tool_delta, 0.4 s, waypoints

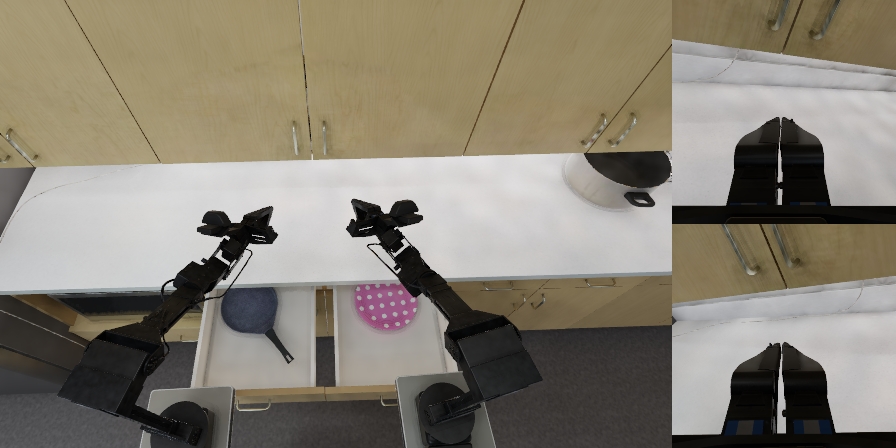R 43 793 574, -50 13 85, 83 35 43, 0. L -179 805 561, 42 15 89, 87 -34 -35, 0. Camera 1179, -1 84 54, 100 1 0

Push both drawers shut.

R377483406478478523500 L381517408522478481500
